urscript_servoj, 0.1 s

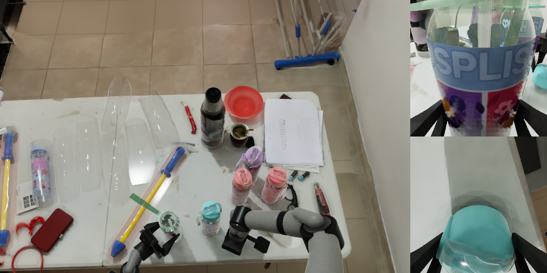R joints -58 15 -102 -75 -115 -45 -1, 326 -63 32, -2 2 -100, -91 41 2, 66. L joints -1 57 -52 -80 36 -55 -20, 353 162 95, 65 -76 -6, -76 -65 0, 65. Camera 20 31 1354, 48 1 -88, 0 -100 -1
servoj([-1.0036, 0.2660, -1.7731, -1.3042, -2.0115, -0.7929, -0.0118]) # right
rq_move(69) # right
servoj([-0.0211, 0.9914, -0.9098, -1.4042, 0.6212, -0.9616, -0.3447]) # left
rq_move(72) # left

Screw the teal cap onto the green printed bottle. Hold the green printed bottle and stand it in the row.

servoj([-1.1016, 0.3234, -1.7699, -1.4286, -1.9433, -0.8362, -0.0436]) # right
rq_move(171) # right
servoj([-0.0332, 1.0166, -0.9231, -1.4354, 0.6237, -0.9493, -0.3272]) # left
rq_move(171) # left
